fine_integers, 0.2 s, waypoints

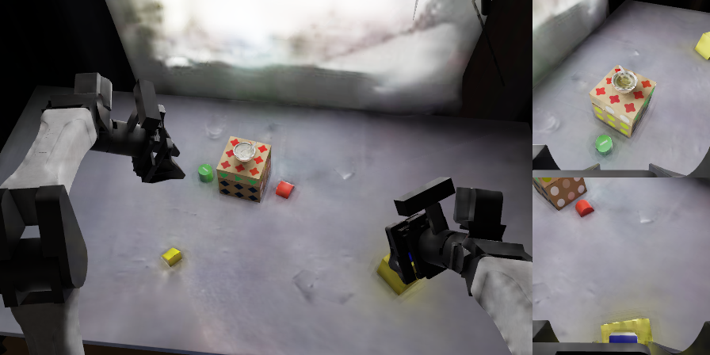R 388 -189 77, 50 41 -76, 62 -78 -1, 56. L 493 256 112, 36 -76 -54, -90 -45 2, 53. Camera -4 2 834, 57 9 -82, 17 -99 1
38789,-18894,7688,-25904,-8951,-9529,5561,49300,25623,11175,20271,-12382,10900,5345

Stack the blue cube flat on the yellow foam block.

38530,-19413,9572,-25794,-9130,-10167,5408,49300,25622,11178,20282,-12375,10898,5291
